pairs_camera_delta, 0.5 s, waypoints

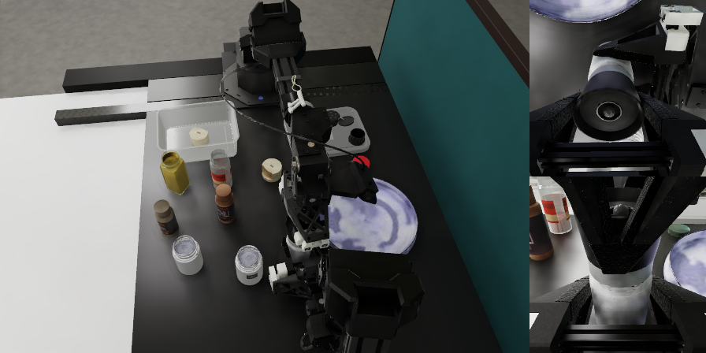R 68 130 859, -22 -71 67, 97 -18 13, 48. L 68 102 808, -1 59 80, 23 79 -58, 52. Camera 815, 0 -59 -81

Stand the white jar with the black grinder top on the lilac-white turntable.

R: position x=+0 y=+0 z=+0 rotation rx=+0.1 ry=+0.0 rz=+0.0 grip=-6 | L: position x=+0 y=+5 z=+12 rotation rx=+0.0 ry=+6.3 rz=+8.5 grip=-40
